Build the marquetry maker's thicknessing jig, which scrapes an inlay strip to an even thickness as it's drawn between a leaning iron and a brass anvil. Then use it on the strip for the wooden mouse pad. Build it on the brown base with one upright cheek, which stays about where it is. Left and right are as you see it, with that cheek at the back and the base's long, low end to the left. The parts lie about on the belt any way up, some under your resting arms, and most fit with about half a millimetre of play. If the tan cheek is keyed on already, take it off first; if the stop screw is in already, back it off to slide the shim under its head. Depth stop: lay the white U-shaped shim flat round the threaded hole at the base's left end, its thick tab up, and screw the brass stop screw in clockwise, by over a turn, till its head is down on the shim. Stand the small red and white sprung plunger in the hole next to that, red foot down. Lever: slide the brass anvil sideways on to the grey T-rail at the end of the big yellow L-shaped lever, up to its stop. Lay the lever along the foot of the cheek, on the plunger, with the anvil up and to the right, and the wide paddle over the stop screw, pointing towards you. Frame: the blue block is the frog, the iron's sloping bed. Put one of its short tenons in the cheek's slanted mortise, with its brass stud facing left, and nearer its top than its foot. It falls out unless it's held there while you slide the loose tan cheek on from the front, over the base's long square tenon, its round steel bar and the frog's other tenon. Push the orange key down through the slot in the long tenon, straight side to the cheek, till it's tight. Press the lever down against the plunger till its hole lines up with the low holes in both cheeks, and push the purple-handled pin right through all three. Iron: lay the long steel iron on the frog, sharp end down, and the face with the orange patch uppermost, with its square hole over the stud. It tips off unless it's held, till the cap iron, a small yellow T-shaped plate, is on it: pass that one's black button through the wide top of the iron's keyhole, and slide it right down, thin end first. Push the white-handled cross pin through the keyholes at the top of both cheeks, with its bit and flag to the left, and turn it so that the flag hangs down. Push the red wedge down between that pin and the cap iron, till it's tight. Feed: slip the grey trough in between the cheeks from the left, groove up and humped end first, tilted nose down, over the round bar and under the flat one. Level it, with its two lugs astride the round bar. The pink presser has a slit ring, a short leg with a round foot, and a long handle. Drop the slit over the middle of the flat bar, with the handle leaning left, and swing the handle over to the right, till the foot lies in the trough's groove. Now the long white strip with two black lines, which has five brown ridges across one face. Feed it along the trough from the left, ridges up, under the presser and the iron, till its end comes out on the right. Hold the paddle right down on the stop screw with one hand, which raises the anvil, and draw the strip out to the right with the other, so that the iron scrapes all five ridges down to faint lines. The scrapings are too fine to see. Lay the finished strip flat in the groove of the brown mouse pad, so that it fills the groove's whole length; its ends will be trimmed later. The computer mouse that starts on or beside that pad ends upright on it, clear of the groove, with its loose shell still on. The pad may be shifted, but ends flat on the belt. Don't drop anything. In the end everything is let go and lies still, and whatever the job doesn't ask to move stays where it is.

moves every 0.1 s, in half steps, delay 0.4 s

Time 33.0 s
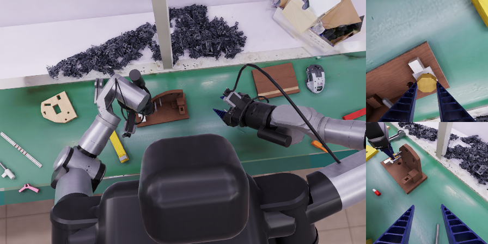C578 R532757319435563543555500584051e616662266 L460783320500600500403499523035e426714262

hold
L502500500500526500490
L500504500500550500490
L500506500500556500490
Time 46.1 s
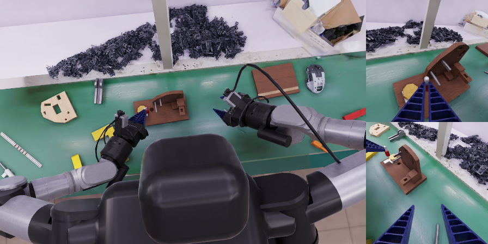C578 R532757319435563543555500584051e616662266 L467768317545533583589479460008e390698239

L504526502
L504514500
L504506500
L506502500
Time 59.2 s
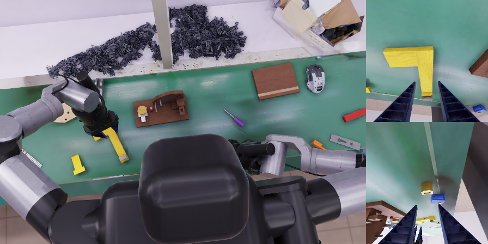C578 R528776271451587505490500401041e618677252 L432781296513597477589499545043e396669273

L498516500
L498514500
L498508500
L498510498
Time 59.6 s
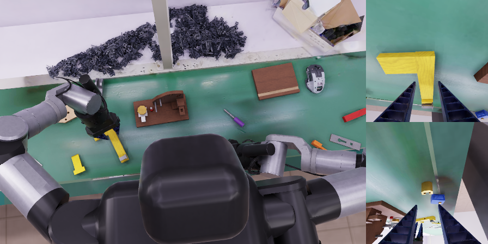C578 R528776271451587505490500401041e618677252 L433786295513597477589499545043e398673273

L498514498
L498510498
L498504502500500502460
L498502502500500502460
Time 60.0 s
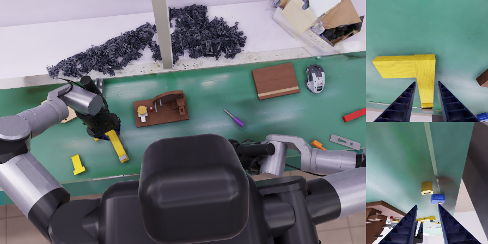C578 R528776271451587505490500401041e618677252 L433788295513597477589499545043e398674274

L498500502500500500471
L498500502502500500471
L498500502502498500471
hold
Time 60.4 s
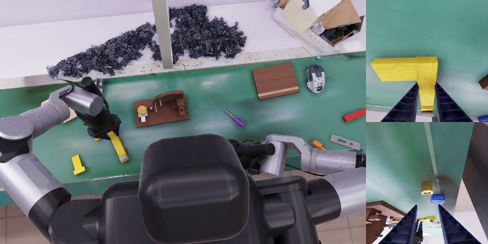C578 R528776271451587505490500401041e618677252 L433789295512597477589499545029e399675274

hold
hold
hold
R500502500500502500500 L498476502
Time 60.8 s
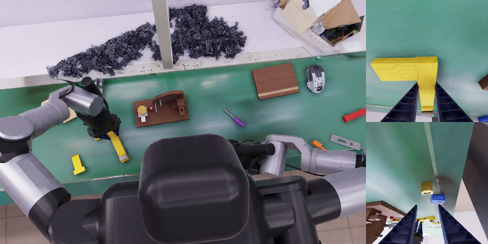C578 R528776271451587505490500401041e618677252 L433789295512597477589499546029e399675274

L496452506
L501440510500500500490
R500500500 L507442509500496500490
L536456507502468504490
L562470506503442508490
L580478502505438508490
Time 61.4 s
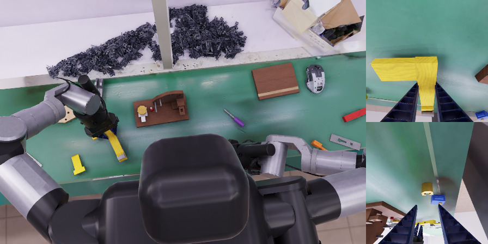C578 R528776271452587505489500401041e618677252 L432783295512597478589499546029e397671273

L584482502505438508490e506498504
L590484498504438506490e511506511
L590484497504442504490
L558488498504468504490
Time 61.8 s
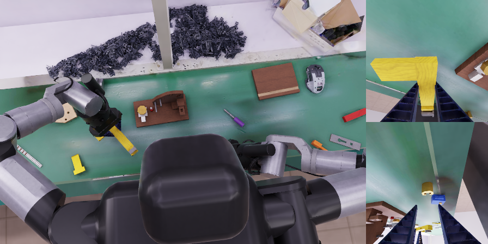C578 R528776271451587505489500401041e619677252 L440776297514598484570502572029e395665273

L556488500504464504490
L564490503503444508490
L552490498502468504490
L534492498502480502490
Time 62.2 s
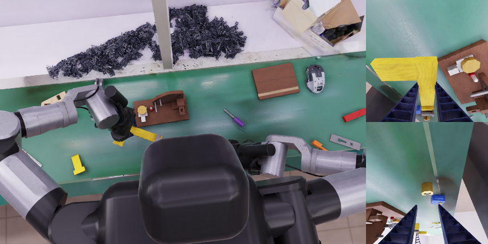C578 R528776271451587505489500401041e619677251 L456773298514599493531502595029e398665276

L530494504502470504490
L532492500502478502490e516518507
L520494501502488502490e508516503
L510498497500492502490
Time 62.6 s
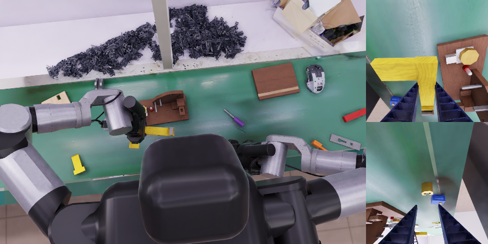C578 R528776271451587505489500401041e619677251 L466771298511599499502501600029e403666280

L508498499
L504498500
hold
hold
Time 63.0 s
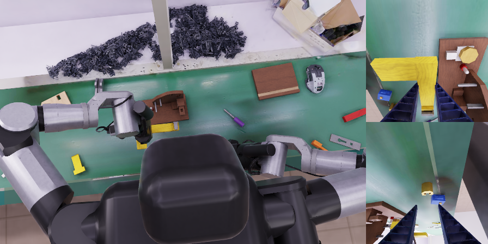C578 R528776271451587505489500401041e619677251 L470770298509600501487500599029e406669281

hold
R494520502500496500500
R488536501500492502500
R486532501500492502500
R492528501500492502500
R490524501500494502500
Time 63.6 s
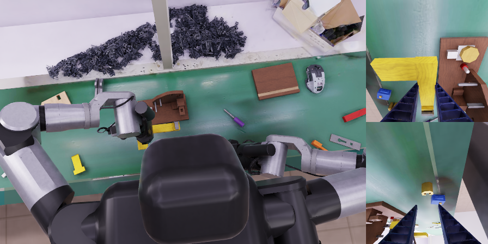C578 R528777271452587505489500401041e618678252 L471770298508600501486500599029e406669281

R492522501500496500500
R492516499500496502500
R494514500500496502500
R494514500500496500500
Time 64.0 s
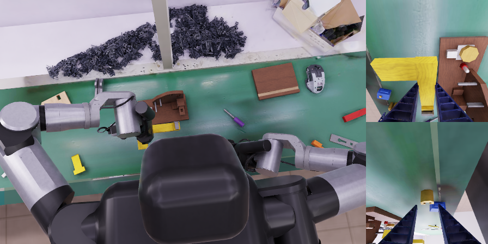C578 R526783271450587502495500400041e616682255 L471770298508600501486500599029e406669282

R492512499
R492512499
R494508500
R496502500502498502460
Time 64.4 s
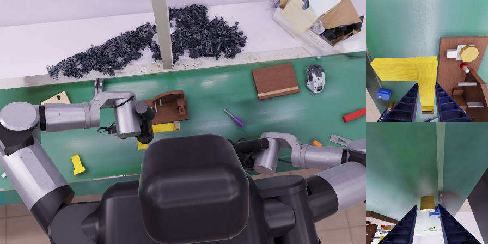C578 R525786271450586501498500400041e614685256 L471770298508600501486500599029e406669282

R496500500502498502460
R498500500500500500475
R500500500500500500475
R500500500500500500475
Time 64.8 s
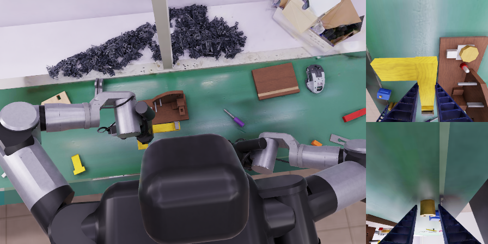C578 R525788271450586501498500400033e613686257 L471770298508600501486500599029e406669282

hold
hold
hold
hold
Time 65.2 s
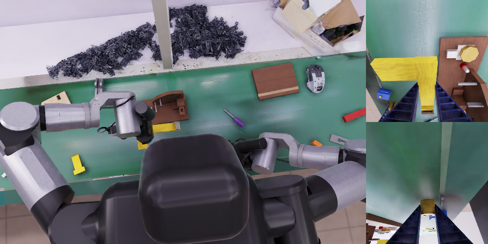C578 R524788271449586501499500400026e614686257 L471770298508600501486500599029e406669282

R504476498
R512452499
R512444501
R510446503502496500490
R513464511524478500490
R517482521544462501490
R513496515546458499490
R511500511548458497490
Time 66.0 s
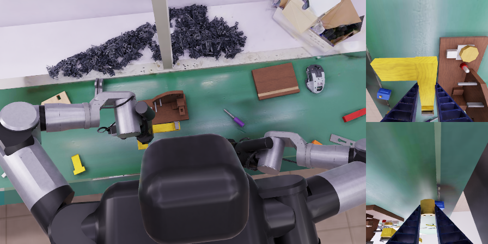C578 R527780271450586501499500400026e616679256 L471770298508600501486500599029e406669282

R507500509548458495490
R507502509547460493490
R503500508549462491490
R503500508549462487490e504518450
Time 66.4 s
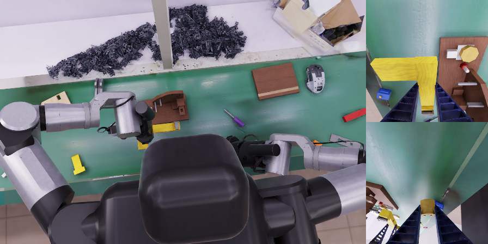C578 R531777275448585514526530408026e619674254 L471770298508600501486500599029e406669282

R504500506547462485490
R503498508547464485490
R504500506547466483490
R504502506549466484490
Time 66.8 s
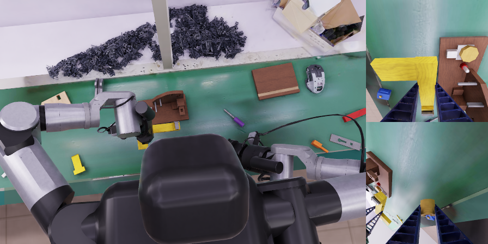C578 R533777277448580528554557438026e620676246 L471770298508600501486500599029e406669282

R506502506548466479490
R508502505546468475490
R506500506548470471490
R506502504548474469490e479526430
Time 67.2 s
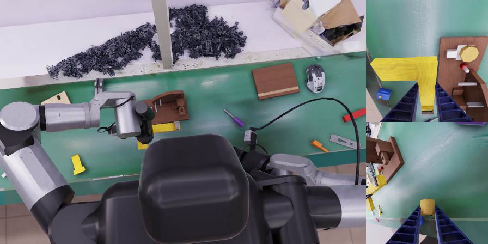C578 R534777279447573543574565480026e620679236 L471770298508600501486500599029e406669282

R504502504546474469490e471528426
R506502504546474469490
R508504507546474469490
R510510505546476467490
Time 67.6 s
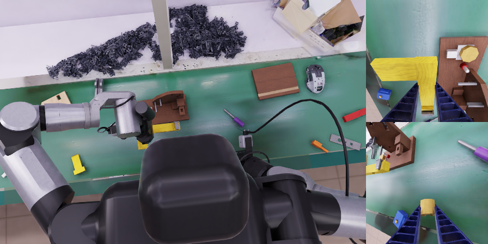C578 R535777281449566555585548522026e617683225 L471770298508600501486500599029e406669282

R508526503532484478490
R506542500519490487490
R504536502509496493490
R498526502
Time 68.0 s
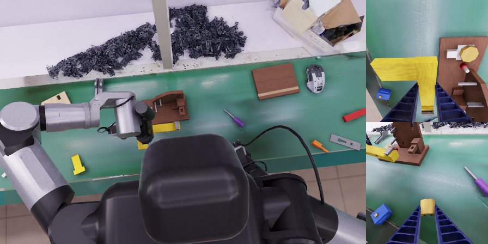C578 R535777282450555567584514552026e611689211 L471770298508600501486500599029e406669282

R496512502
R498506502
hold
hold
